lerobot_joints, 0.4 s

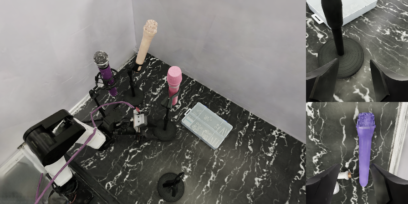R joints -20 108 96 -53 -9 -17, 408 -429 153, 44 0 -90, 0 -100 0, 54. L joints -4 105 28 64 44 6, 381 162 77, 65 -74 -15, -74 -67 6, 52. Camera 149 -3 853, 39 29 -87, 61 -79 0
{"right_j1.pos": -19.6, "right_j2.pos": 107.9, "right_j3.pos": 96.1, "right_j4.pos": -53.4, "right_j5.pos": -8.6, "right_j6.pos": -17.1, "right_grip.pos": 60, "left_j1.pos": -4.2, "left_j2.pos": 105.4, "left_j3.pos": 28.4, "left_j4.pos": 64.1, "left_j5.pos": 43.6, "left_j6.pos": 6.4, "left_grip.pos": 57}

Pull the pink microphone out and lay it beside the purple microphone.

{"right_j1.pos": -19.6, "right_j2.pos": 107.9, "right_j3.pos": 96.1, "right_j4.pos": -53.4, "right_j5.pos": -8.6, "right_j6.pos": -17.1, "right_grip.pos": 60, "left_j1.pos": -3.5, "left_j2.pos": 110.1, "left_j3.pos": 30.6, "left_j4.pos": 69.0, "left_j5.pos": 40.3, "left_j6.pos": 6.8, "left_grip.pos": 57}
